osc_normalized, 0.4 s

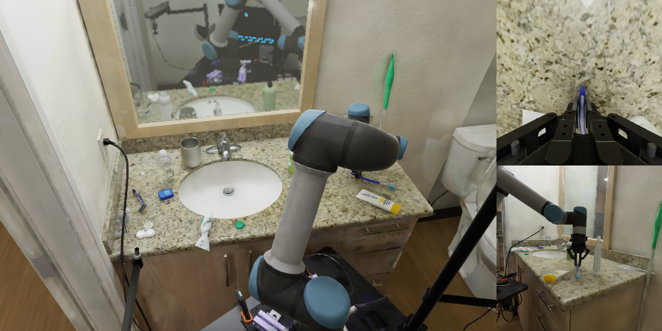R 286 -593 38, -18 -7 -98, 31 -95 1, 9. Camera -204 453 995, 56 -51 -65, -67 -74 0

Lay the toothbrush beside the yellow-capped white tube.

[-0.001, -0.002, -0.003, -0.004, 0.001, -0.001, 0.07]
